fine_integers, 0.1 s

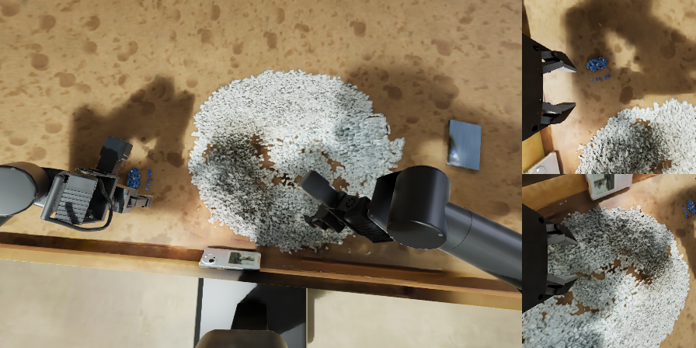R 302 -176 82, 17 26 -95, 82 -57 0, 63. L 312 301 87, 10 -4 -99, -26 -97 1, 63. Camera 252 -27 762, 19 0 -98, 3 -100 1
30235,-17586,8229,-26217,-13802,-4173,6335,31235,30107,8715,30878,-4103,1689,6304

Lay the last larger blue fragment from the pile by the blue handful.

done
